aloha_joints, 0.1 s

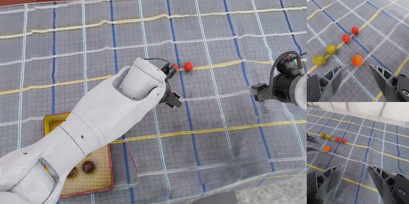R joints -52 -4 23 -115 89 28 -16, 416 -322 173, 56 15 -82, 26 -97 0, 60. L joints 46 -78 -23 -71 -56 58 14, 477 -73 61, 30 -31 -90, -71 -71 0, 56. Camera 89 15 901, 40 -5 -92, -13 -99 0
[0.798, -1.368, -0.394, -1.238, -0.973, 1.007, 0.244, 0.71, -0.903, -0.065, 0.408, -1.999, 1.548, 0.484, -0.273, 0.76]

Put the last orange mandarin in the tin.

[0.796, -1.367, -0.393, -1.234, -0.973, 1.005, 0.243, 0.72, -0.903, -0.065, 0.408, -1.999, 1.548, 0.484, -0.273, 0.77]
